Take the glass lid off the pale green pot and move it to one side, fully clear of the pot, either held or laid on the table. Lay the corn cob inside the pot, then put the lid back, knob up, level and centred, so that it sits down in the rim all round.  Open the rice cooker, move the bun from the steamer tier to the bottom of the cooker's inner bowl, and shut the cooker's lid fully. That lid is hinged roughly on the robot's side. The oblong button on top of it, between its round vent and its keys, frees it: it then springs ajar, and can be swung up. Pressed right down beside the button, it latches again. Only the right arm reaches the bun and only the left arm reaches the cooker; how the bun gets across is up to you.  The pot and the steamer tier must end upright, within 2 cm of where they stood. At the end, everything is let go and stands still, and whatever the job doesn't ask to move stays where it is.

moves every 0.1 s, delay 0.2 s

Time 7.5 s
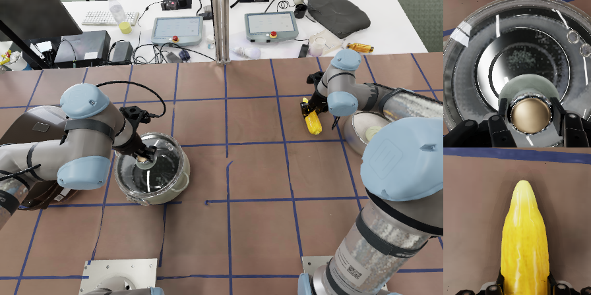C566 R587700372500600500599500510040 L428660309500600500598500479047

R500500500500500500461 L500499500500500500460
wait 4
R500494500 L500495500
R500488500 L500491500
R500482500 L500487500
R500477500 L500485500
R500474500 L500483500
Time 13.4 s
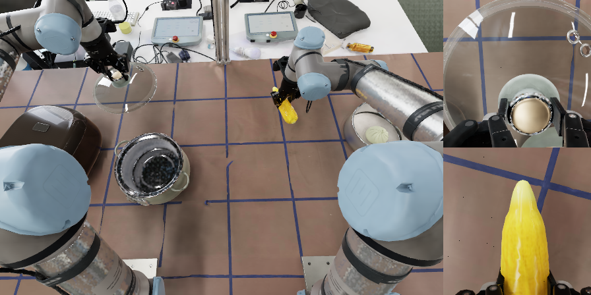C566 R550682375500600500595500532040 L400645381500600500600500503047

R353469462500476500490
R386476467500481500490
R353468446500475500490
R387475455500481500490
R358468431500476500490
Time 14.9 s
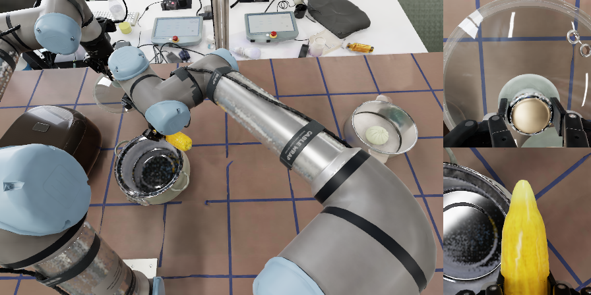C566 R444657327500600500557500582040 L400645381500600500600500503047

R466490458500492500490
R479494473500495500490
R489497485
R494499492
R497501496
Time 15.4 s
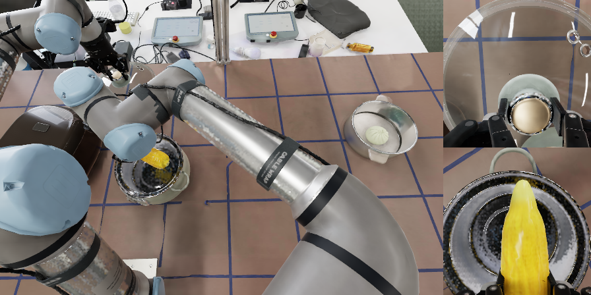C566 R429652311500600500548500588040 L400645381500600500600500503047

R498501498
R499501499
hold
hold
hold
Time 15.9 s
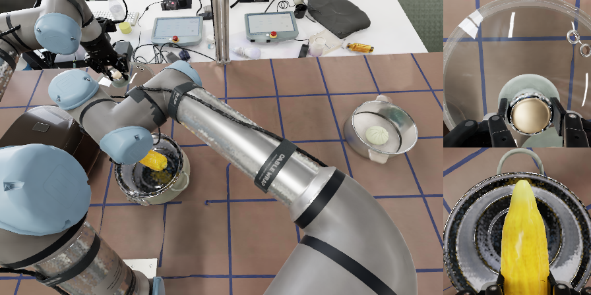C566 R428652309500600500547500588040 L400645381500600500600500503047

hold
R500506500
R500512500
R500518500
R500522500
R500524500
R500525500
R500526500
R500523500
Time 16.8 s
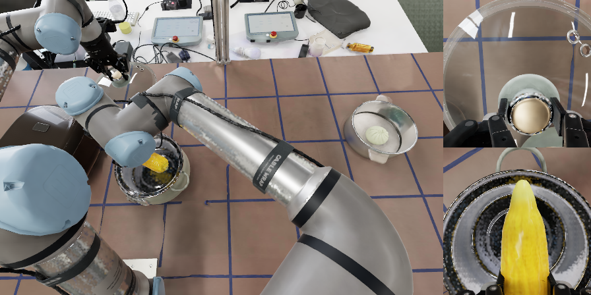C566 R428657309500600500547500588039 L400645381500600500600500503047

R500523500
R500524500
R500524500
R500525500
R501525500
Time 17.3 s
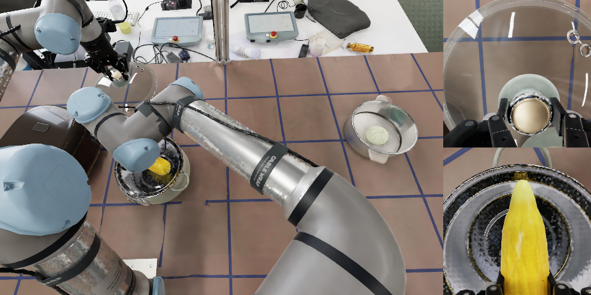C566 R428664309500600500547500588039 L400645381500600500600500503047

R501526500
R501526500
R500523500
R500523500
R500523500
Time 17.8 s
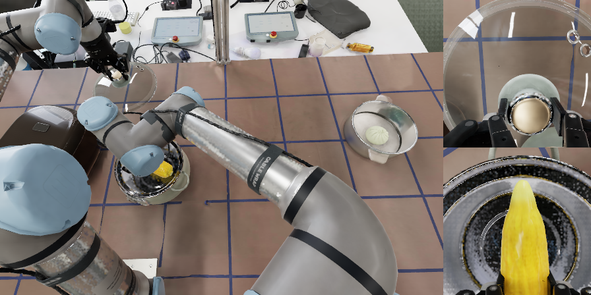C566 R428672309500600500547500588039 L400645381500600500600500503047

R500524500
R500525500
R500525500
R500525500
R501524500
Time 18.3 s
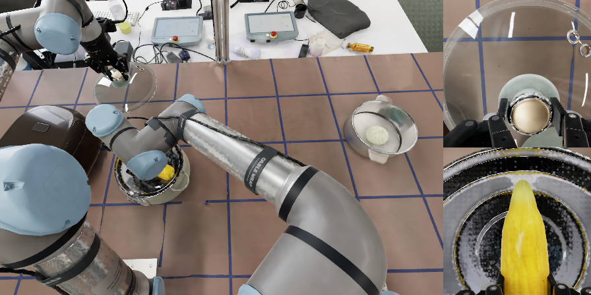C566 R428678309500600500547500588039 L400645381500600500600500503047

R501522500
R501518500
R501516500
R500515500
R500512500
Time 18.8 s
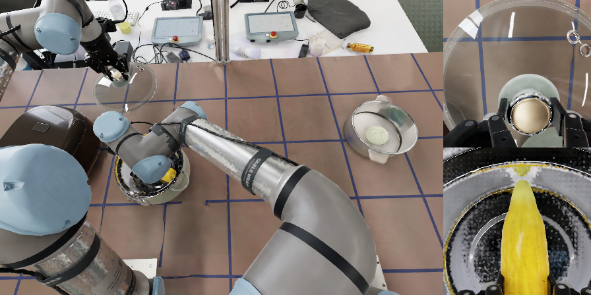C566 R428685309500600500547500588039 L400645381500600500600500503047

R500509500
R501506500
R501503500500500500540
R501502500500500500540
R501501500500500500540
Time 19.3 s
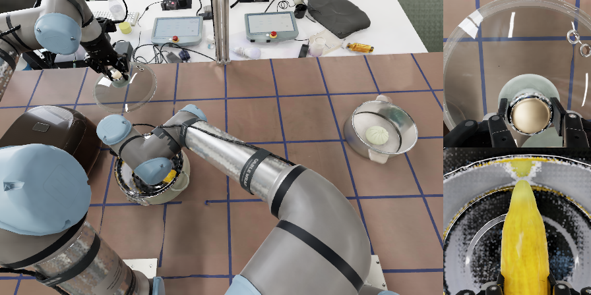C566 R428688309500600500547500588039 L400645381500600500600500503047

R500500500500500500540
R500500500500500500540
R500500500500500500525
R500500500500500500510
R500500500500500500509
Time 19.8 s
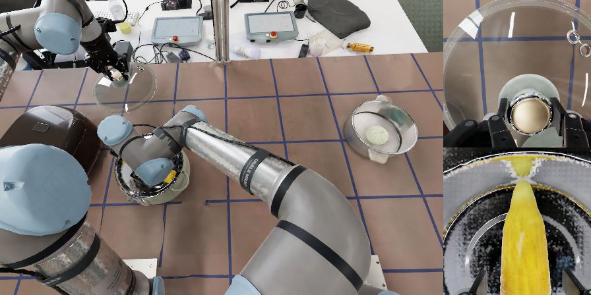C566 R428689309500600500547500588079 L400645381500600500600500503047

hold
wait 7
R500493500
R500488500
R500482500
R500476501
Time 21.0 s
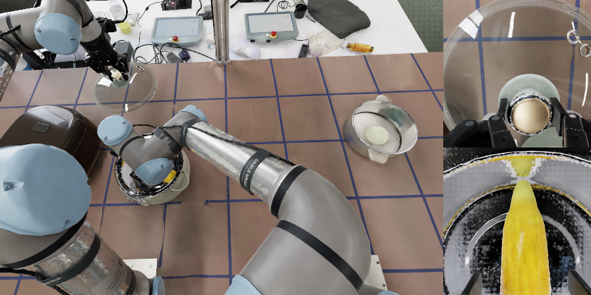C566 R428689309500600500547500588088 L400645381500600500600500503047

R499473501
R499478501
R499483501
R499489501
R500492501
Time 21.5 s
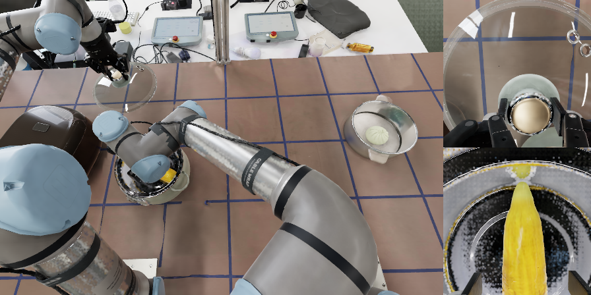C566 R428683309500600500547500588088 L400645381500600500600500503047

R500494501
R500495500
R500496500
R500498500
R500499500
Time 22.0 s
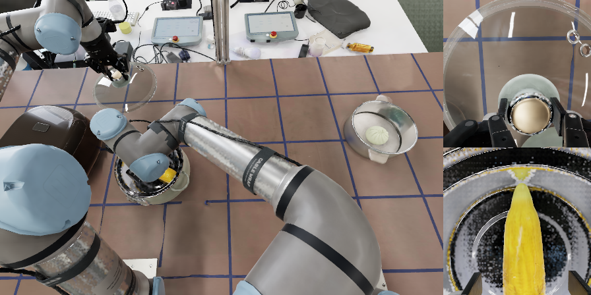C566 R428682309500600500547500589088 L400645381500600500600500503047

hold
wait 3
R513488503
R541459506
R570433507
R578427505
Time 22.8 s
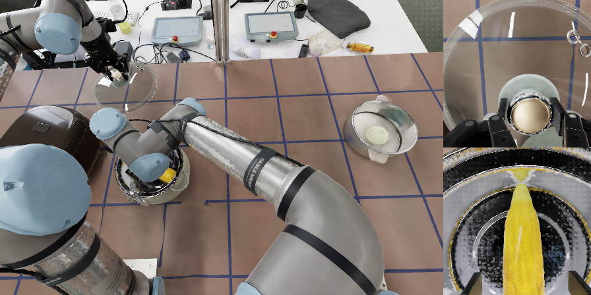C566 R429680309500600500547500589088 L400645381500600500600500503047

R563442503
R543462500
R524480499
R512491499
R506496500
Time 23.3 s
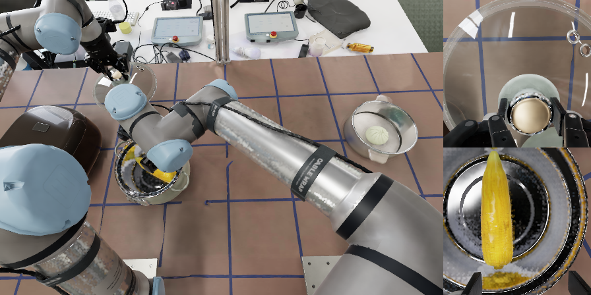C566 R447663311500600500547500588088 L400645381500600500600500503047

R502498500
hold
hold
R503501505500501500500
R515503518500504500500
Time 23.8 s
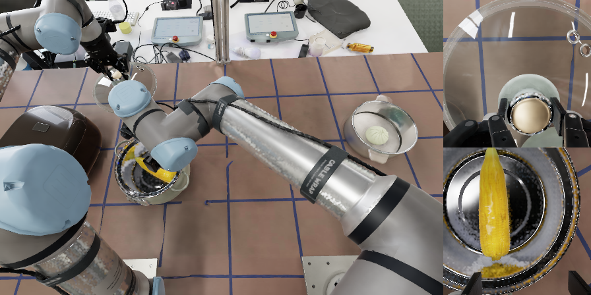C566 R449661311500600500547500588088 L400645381500600500600500503047

R535506538500509500500
R560510561500515500500
R588513582500521500500
R576511570500518500500
R599514580500522500500
R624516588500526500500
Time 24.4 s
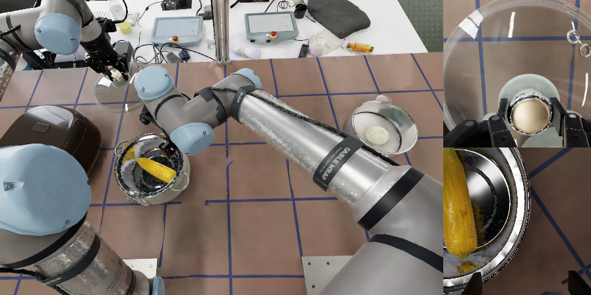C566 R462663323500600500556500583088 L400645381500600500600500503047

R604513571500522500500
R633516577500527500500
R601512555500520500500
R632515560500525500500
R602512544500519500500
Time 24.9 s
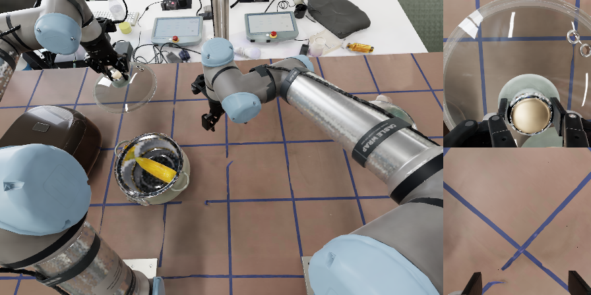C566 R495667347500600499574500567088 L400645381500600500600500503047

R638515547500526500500
R607512534500520500500
R643515534500526500500
R611512524500520500500
R645515520500526500500
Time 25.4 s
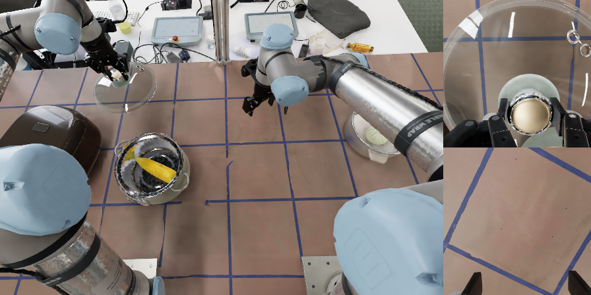C566 R531671362500600499588500548088 L400645381500600500600500503047

R612512512500521500500
R643514506500526500500
R610511501500520500500
R637513493501525500500
R604510492501519500500
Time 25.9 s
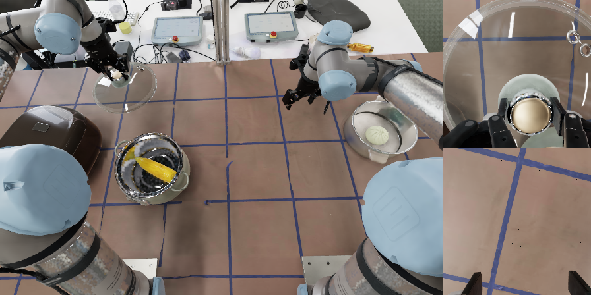C566 R569675367500600499597501525088 L400645381500600500600500503047

R627513482501524499500
R641514470500527499500
R615512473500522500500
R621512464500524500500
R616512459500524500500
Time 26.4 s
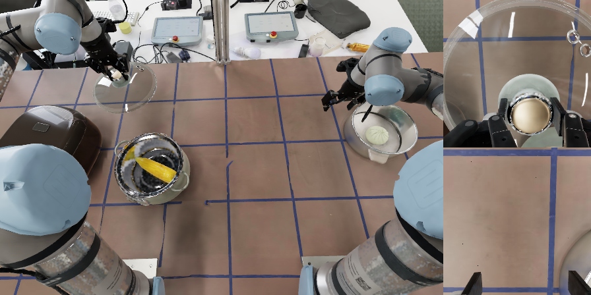C566 R607678363500600500600500501088 L400645381500600500600500503047

R611511455500523500500
R597510456500521500500
R574508464500516500500
R548505476500511500500
R527503486500506500500
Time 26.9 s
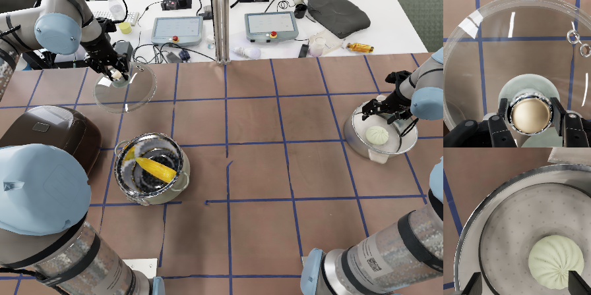C566 R641682351500600499597500478088 L400645381500600500600500503047

R514502493500503499500
R506501497
R503501499
hold
hold
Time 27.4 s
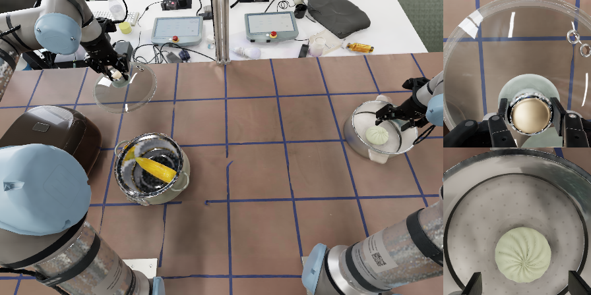C566 R650683347500600499596500471088 L400645381500600500600500503047

L502499496
L509497484500502500490
L519494466500504500490
L530492444500506500490
L540493422500509500490
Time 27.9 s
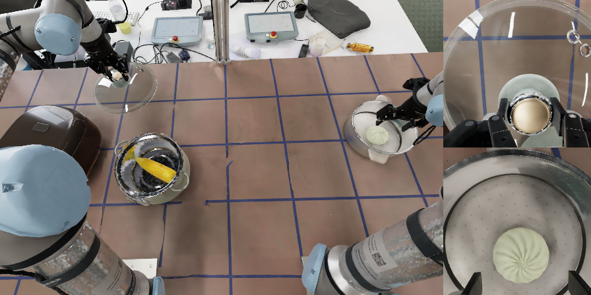C566 R651683347500600500596499471088 L401645380500600500600500503047

L547497402500510500490
L552503385500512500490
L540505407500509500490
L540511400500510500490
L539518395500510500490
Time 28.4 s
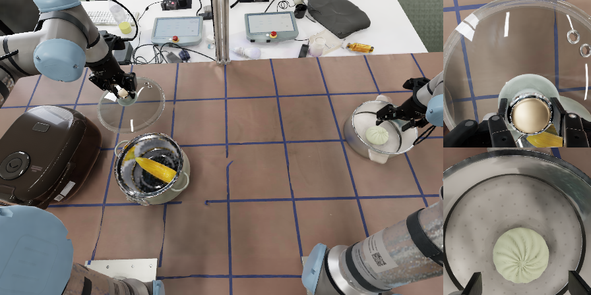C566 R651683347500600500596499471088 L412643357500600500600500494047

L538524388500510500490
L536528389500510500490
L530528401500509500490
L522524424500507500490
L514517450500505500490
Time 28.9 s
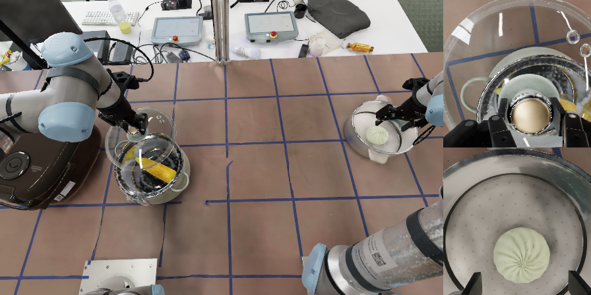C566 R650683347500600499596500471088 L424648325500600500599500484047

L508510471
L504506485
L502503493
L501501497
hold
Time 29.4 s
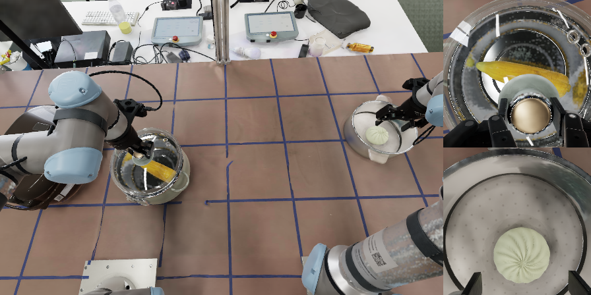C566 R650683347500600499596500471088 L428653310500600500598500479047

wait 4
R500506500 L500501500
R500512500 L500503500
R500518500 L499504500
R499523499 L499505500
R499525499 L499506501
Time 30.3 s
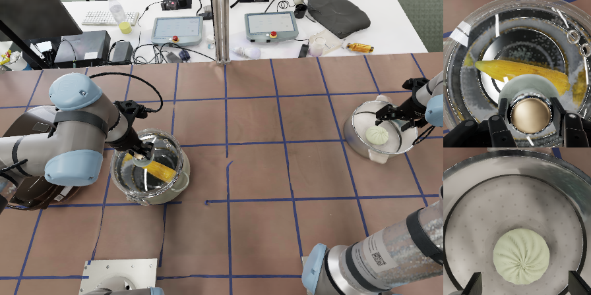C566 R650684347500600500596499471088 L428654309500600500598500478047

R499523499 L499505501
R499523499 L499505501
R499524499 L498505500
R499525499 L498506500
R499526499 L498506500
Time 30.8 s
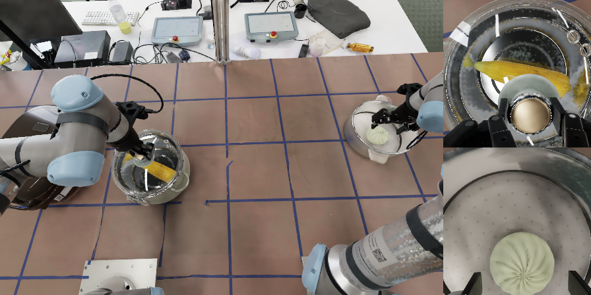C566 R651690347500600500596499471088 L428655309500600500598500478047

R499526499 L498506500
R499523499 L499505501
R499520499 L499507500
R499516499 L499509500
R499513499 L499511500
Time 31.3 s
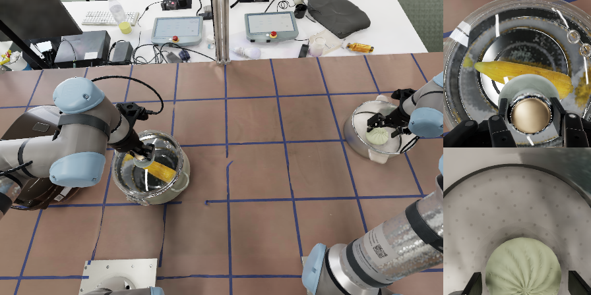C566 R651697347500600500596499471088 L428656309500600500598500478047

R499511499 L499512500
R499508499 L499510500
R499506499 L500507500
R499504499500500501473 L500505500500500500529
R499503499500500501473 L500503500500500500529
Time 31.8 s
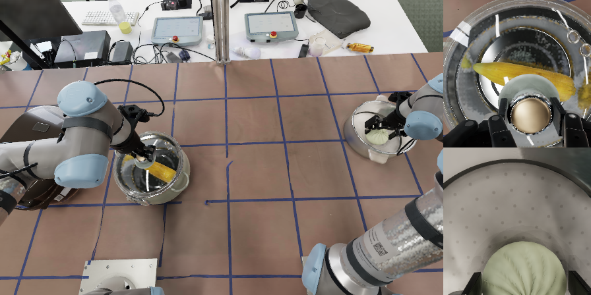C566 R651701347500600500596499471088 L428659310500600500598500478047

R499502499500500501473 L500502500500500500529
L500501500500500500529
R500501499500500500487 L500501500500500500526
R500500499500500500487 L500501499499500500511
R500500499500500500487
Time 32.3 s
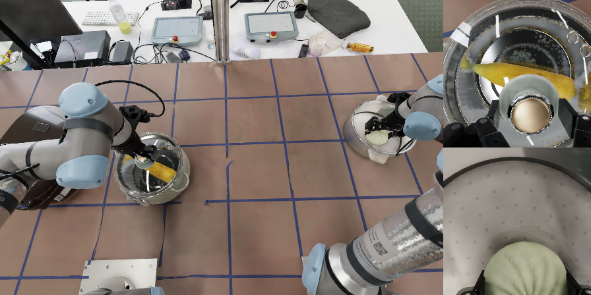C566 R650701347500600500596500471074 L428660310500600500598500478071

hold
hold
hold
hold
hold
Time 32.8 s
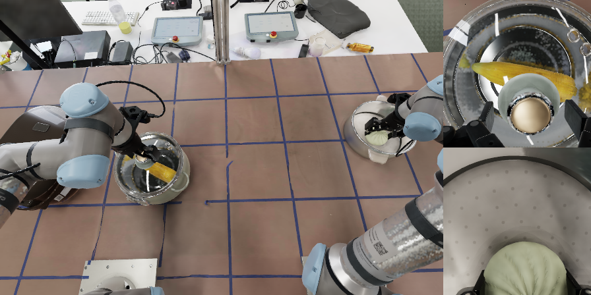C566 R650702346500600500596500471074 L428660309500600499598500478076

hold
R500493501 L500496501
R500487501 L500493501
R500481501 L500490500
R501477501 L500488500
R501475501 L500487500
R500475501 L500487500
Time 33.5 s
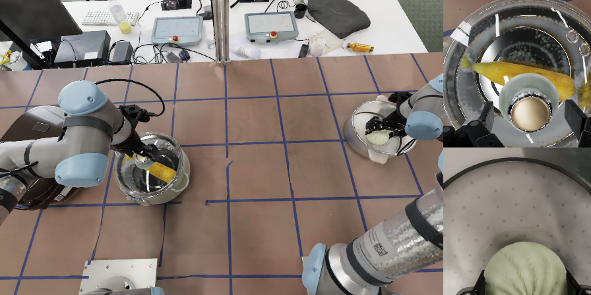C566 R650699346500600500596500471074 L428659310500600499598500478076

R500479501 L500489500
R500479501 L500489500
R500479501 L500489500
R501477501 L500488500
R501476501 L500487500
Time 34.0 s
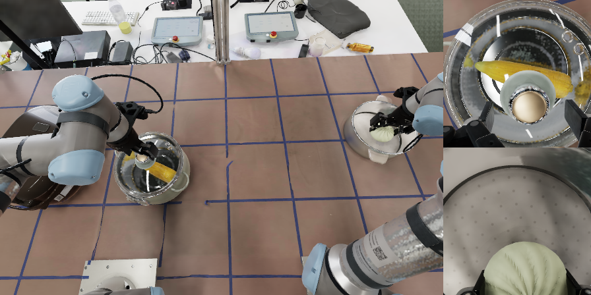C566 R650693346500600500596500471074 L428655310500600499598500478076

R501475501 L500487500
R501474501 L500487500
R500479501 L500489500
R500484500 L500492500
R500490500 L500495500
